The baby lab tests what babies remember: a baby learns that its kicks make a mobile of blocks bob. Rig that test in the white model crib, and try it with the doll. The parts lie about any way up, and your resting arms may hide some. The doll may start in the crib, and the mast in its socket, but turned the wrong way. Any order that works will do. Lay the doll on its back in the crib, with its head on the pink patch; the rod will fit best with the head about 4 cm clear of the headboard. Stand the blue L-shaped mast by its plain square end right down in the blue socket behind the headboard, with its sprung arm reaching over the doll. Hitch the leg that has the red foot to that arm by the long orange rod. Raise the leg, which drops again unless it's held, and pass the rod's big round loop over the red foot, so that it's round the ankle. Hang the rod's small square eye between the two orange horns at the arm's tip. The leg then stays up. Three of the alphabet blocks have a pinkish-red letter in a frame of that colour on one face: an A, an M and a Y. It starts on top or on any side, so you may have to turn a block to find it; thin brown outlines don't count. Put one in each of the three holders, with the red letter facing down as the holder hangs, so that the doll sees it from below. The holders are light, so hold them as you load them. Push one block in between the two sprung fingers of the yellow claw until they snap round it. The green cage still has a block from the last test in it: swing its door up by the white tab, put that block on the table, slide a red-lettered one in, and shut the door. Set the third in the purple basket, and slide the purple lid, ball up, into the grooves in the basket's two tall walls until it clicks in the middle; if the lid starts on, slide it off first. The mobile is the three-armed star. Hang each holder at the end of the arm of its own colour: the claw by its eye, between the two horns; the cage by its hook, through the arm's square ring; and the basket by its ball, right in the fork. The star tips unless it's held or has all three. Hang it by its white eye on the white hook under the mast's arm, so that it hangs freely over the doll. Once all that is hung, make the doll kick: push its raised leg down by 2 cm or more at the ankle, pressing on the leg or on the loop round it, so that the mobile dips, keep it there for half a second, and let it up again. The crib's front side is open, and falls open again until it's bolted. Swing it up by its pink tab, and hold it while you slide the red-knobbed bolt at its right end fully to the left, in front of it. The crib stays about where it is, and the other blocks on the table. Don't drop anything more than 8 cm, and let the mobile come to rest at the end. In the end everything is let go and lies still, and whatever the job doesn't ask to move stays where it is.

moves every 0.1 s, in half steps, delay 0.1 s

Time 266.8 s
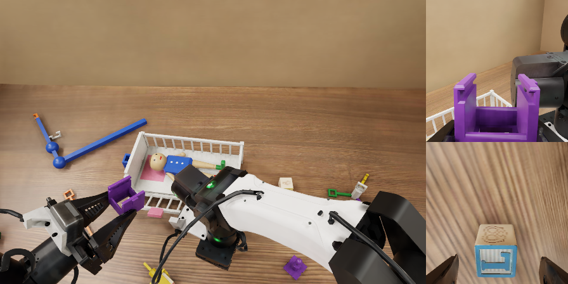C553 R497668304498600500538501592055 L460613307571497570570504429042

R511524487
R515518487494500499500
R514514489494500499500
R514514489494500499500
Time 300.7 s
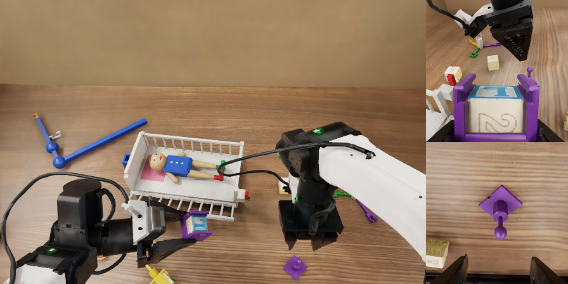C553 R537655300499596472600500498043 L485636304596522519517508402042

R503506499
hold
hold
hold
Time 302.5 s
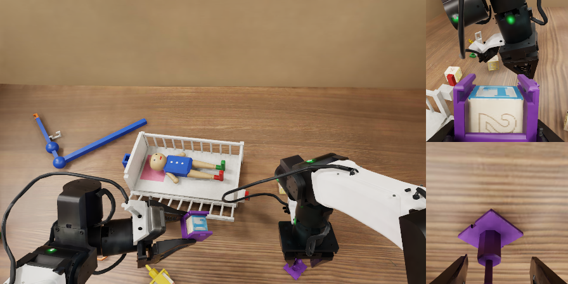C553 R538670297500596472600500498043 L485636304596522519517508402042

R491512496
R490512497501500503500
R489514499
R488510497503500504500
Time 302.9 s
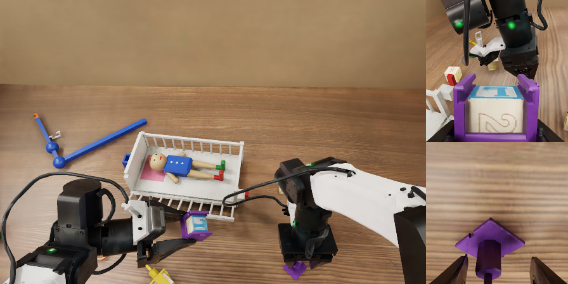C553 R538672297499596473600500498043 L485636304596522519517508402042

R489504495
R489500495
R489496499
R489496499
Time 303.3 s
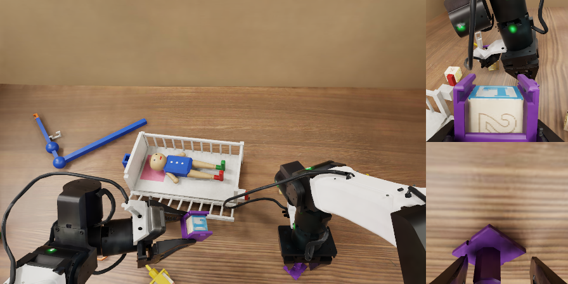C553 R538674297500596473600500498043 L485636304596522519517508402042

R489496499
R491496500
R493496501
R495496502
R495496502
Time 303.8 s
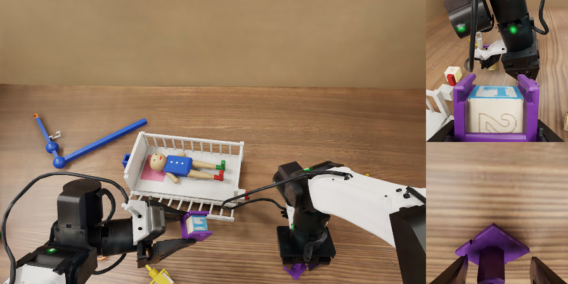C553 R538674296500596473600500498043 L485636304596522519517508402042

R496496503
R496496503
R496496503
R498496504
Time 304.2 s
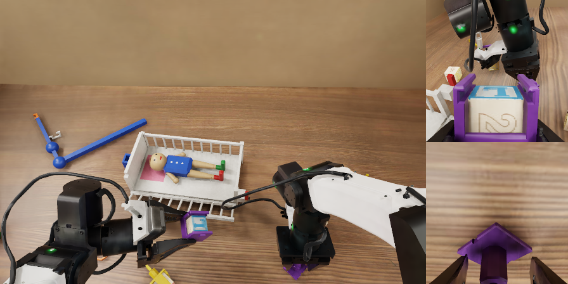C553 R537673296499596473600501498043 L485636304596522519517508402042

R498496504
R498498504
R500498504
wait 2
R501498503500500500464
R500496504500500500464
R500498504500500500485
R499498506503500499492
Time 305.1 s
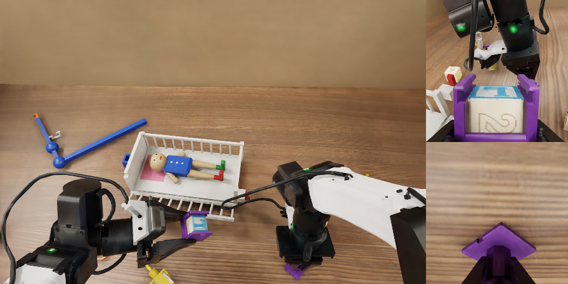C553 R537673296499596473600501498015 L485636304596522519517508402042

R499498506503500499492
R499498506501500498492
R499498506
R500498504
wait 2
